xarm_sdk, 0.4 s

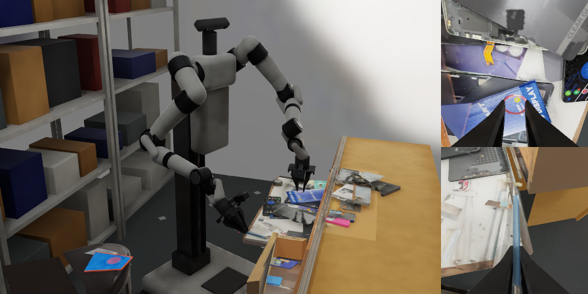R 434 -277 25, 76 14 -64, 18 -98 0, 7. L 463 47 78, 2 -2 -100, -91 -41 -1, 21. Base. Camera 1297 -1429 862, -61 72 -34, 76 65 0
right.set_servo_cartesian([433.6, -277.4, 25.5, 179.7, -50.3, 10.6])
right.set_gripper_position(68)
left.set_servo_cartesian([463.2, 47.3, 77.7, -179.4, -1.3, -65.8])
left.set_gripper_position(198)
base.move(0.0, 0.0, 0.0)

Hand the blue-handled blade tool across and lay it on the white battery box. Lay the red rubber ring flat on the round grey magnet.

right.set_servo_cartesian([437.9, -268.5, 72.3, 180.2, -50.4, 15.2])
right.set_gripper_position(0)
left.set_servo_cartesian([382.2, 99.1, 86.0, -179.5, -1.2, -66.8])
left.set_gripper_position(191)
